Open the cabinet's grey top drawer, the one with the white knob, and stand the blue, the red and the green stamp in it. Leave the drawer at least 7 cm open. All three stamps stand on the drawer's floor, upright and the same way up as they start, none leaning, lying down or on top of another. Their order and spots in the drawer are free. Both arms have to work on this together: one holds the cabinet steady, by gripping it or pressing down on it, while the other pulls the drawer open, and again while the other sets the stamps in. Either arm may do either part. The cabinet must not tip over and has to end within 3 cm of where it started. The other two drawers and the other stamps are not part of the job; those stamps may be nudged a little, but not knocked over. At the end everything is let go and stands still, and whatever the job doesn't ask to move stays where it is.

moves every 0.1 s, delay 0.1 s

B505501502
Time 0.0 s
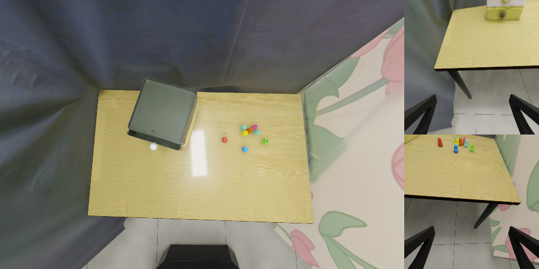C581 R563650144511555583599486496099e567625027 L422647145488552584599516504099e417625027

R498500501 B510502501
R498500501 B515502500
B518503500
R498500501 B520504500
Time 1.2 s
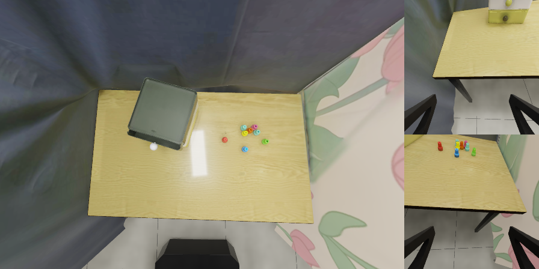C581 R561650156511555583599486496099e565625038 L419647156488552584599516504099e415625039

B520504500
B520504500
B520504500
B520504500
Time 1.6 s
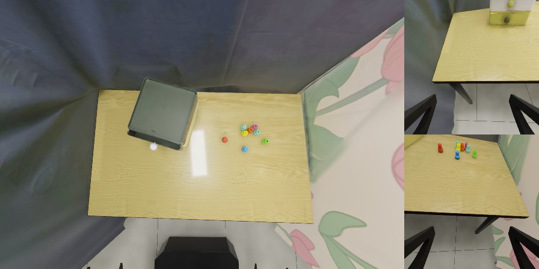C581 R560650160511555583599486496099e564625043 L419647161488552584599516504099e415625043

B520504500
B520505500
B521505500
B521505500
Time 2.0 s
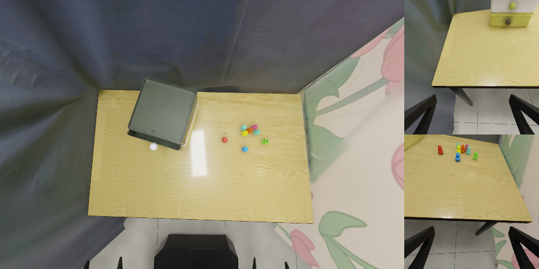C581 R559650165511555583599486496099e563625048 L418647166488552584599516504099e414625048

B521504500
B520504500
B520504500
B520504500
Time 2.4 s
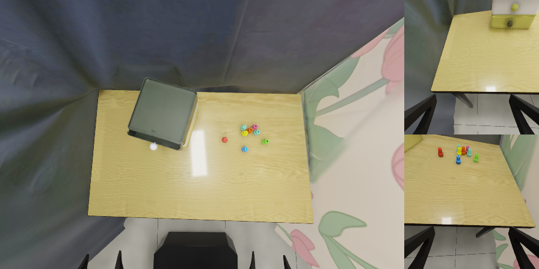C581 R559650170511555583599486496099e562625052 L417647170488552584599516504099e413625053

B520505500
B520505500
B520505500
B520504500
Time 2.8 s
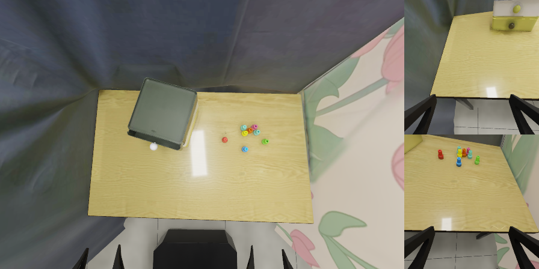C581 R558650174511555583599486496099e561625057 L416647175488552584599516504099e412625057

B520504500
B520504500
B520504500
B520505500
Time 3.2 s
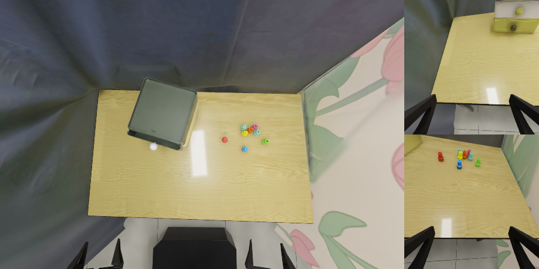C581 R557650179511555583599486496099e560625062 L415647180488552584599516504099e411625062

B520505500
B520505500
B520504500
B520504500
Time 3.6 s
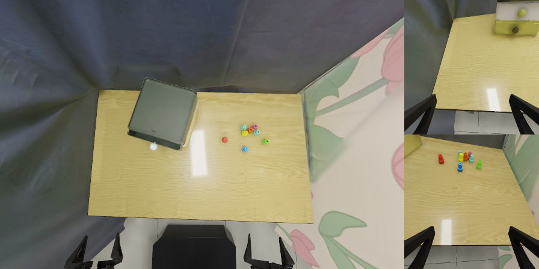C581 R556650185511555583599486496099e559625067 L414647185488552584599516504099e410625068

B520504500
B520504500
B520504500
B520505500
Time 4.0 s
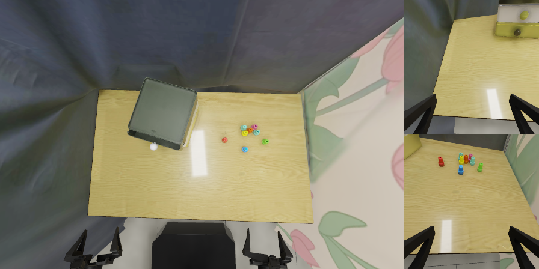C581 R555650189511555583599486496099e558625072 L413647190488552584599516504099e409625072

B520505500
B520505500
B520504500
B520504500
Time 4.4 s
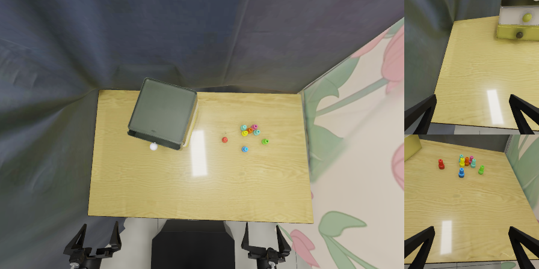C581 R554650194511555583599486496099e557625077 L412647195488552584599516504099e408625077

B520504500
B520504500
B520505500
B520505500
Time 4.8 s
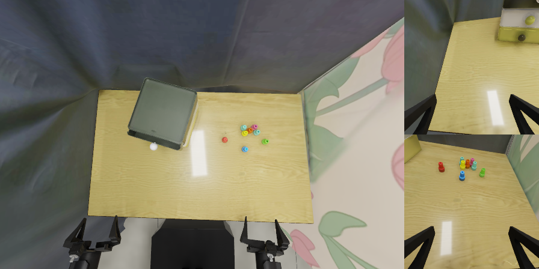C581 R553650198511555583599486496099e557625081 L411647199488552584599516504099e407625081

B520505500
B521504500
B521504500
B521504500
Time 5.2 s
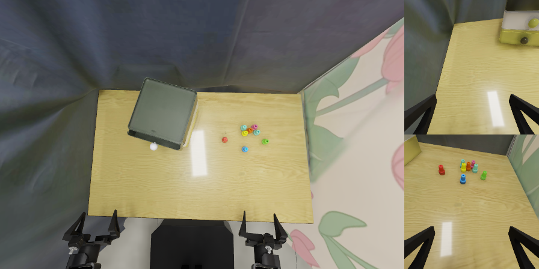C581 R552650204511555583599486496099e555625087 L410647205488552584599516504099e406625087

B520504500
B520504500
B520505500
B520505500
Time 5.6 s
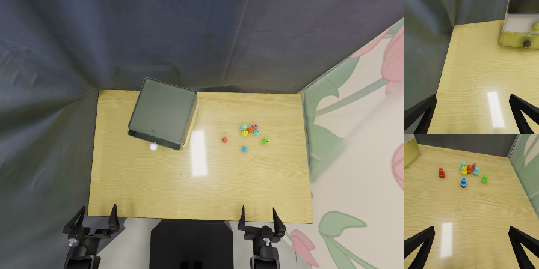C581 R551650208511555583599486496099e555625091 L409647209488552584599516504099e405625091

B520505500
B520504500
B520504500
B520504500
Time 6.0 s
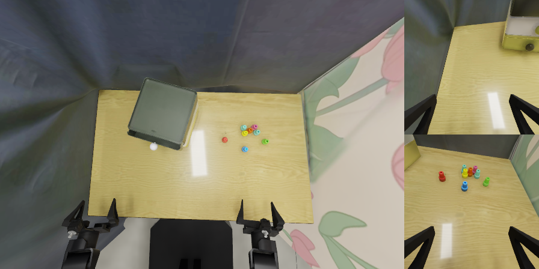C581 R550650213511555583599486496099e554625096 L408647214488552584599516504099e404625096

B520504500
B520505500
B520505500
B520505500
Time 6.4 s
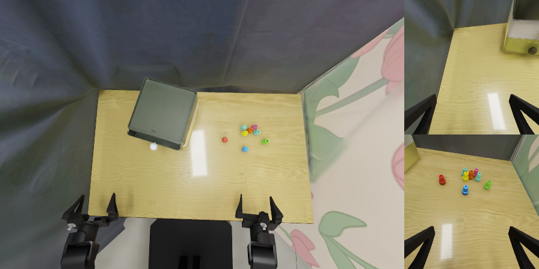C581 R549650218511555583599486496099e553625101 L408647218488552584599516504099e404625101

B520504500
B520504500
B520504500
B520504500
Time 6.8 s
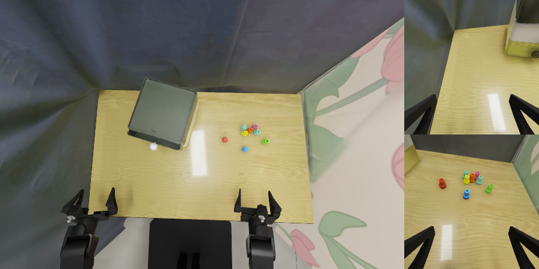C581 R548650223511555583599486496099e552625106 L407647224488552584599516504099e403625106

B520505500
B520505500
B520505500
B520504500
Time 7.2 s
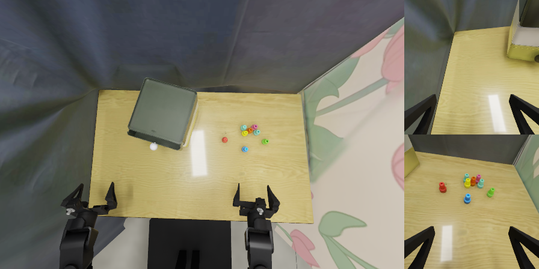C581 R548650227511555583599486496099e551625110 L406647228488552584599516504099e402625110

B520504500
B520504500
B520504500
B521504500
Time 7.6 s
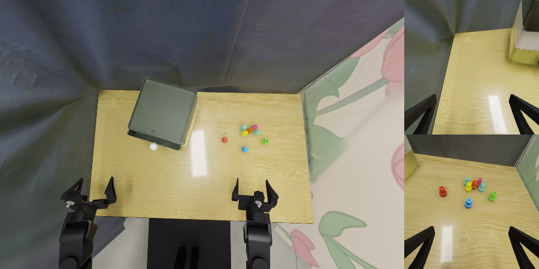C581 R547650233511555583599486496099e550625116 L405647233488552584599516504099e401625116

B521504500
B521505500
B520505500
B520505500
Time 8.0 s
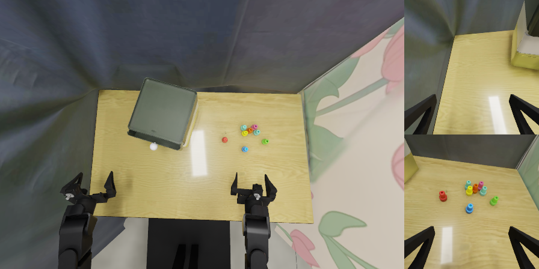C581 R546650238511555583599486496099e549625120 L404647238488552584599516504099e400625121

B520505500
B520504500
B520504500
B520504500
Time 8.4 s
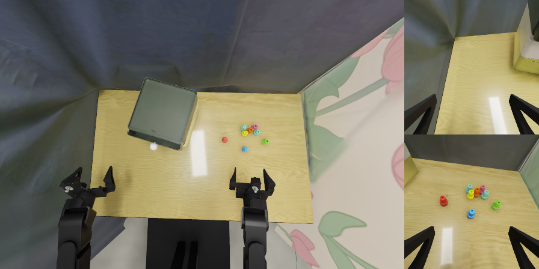C581 R545650242511555583599486496099e548625125 L403647243488552584599516504099e399625125

B520504500
B520504500
B520505500
B520505500
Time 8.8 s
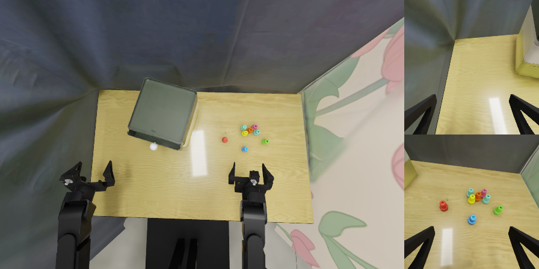C581 R544650247511555583599486496099e547625130 L402647248488552584599516504099e398625130

B520505500
B520504500
B520504500
B520504500
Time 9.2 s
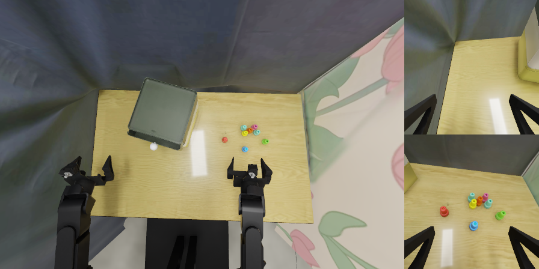C581 R543650251511555583599486496099e546625134 L401647252488552584599516504099e397625134

B520504500
B520505500
B520505500
B520505500
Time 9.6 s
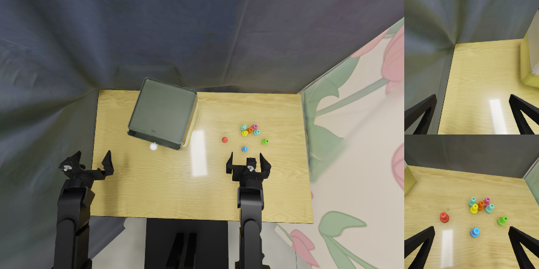C581 R542650257511555583599486496099e545625140 L400647258488552584599516504099e396625140

B520504500
B520504500
B520504500
B520504500
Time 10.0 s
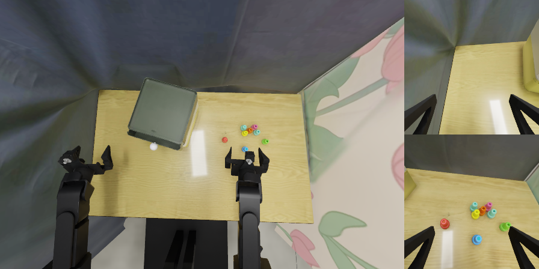C581 R541650261511555583599486496099e545625144 L399647262488552584599516504099e395625144

B520504500
B516504500
B511503500
B506502500
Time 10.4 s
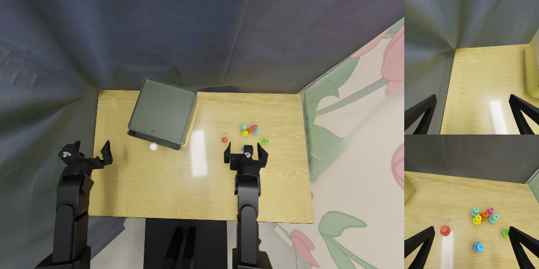C581 R540650266511555583599486496099e544625148 L398647267488552584599516504099e394625148

hold
hold
hold
R494499496500500502500 L504496504499501500500
R487498493500501503500 L509492507
